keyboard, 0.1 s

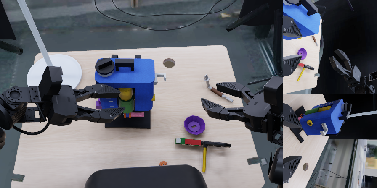R 194 665 420, -64 44 63, 70 0 71, 64. L -62 630 374, 84 44 32, 30 11 -95, 42. Camera 906, 0 84 54, 100 0 0

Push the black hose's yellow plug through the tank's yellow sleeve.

L> d9 f13 s4 i1 e2
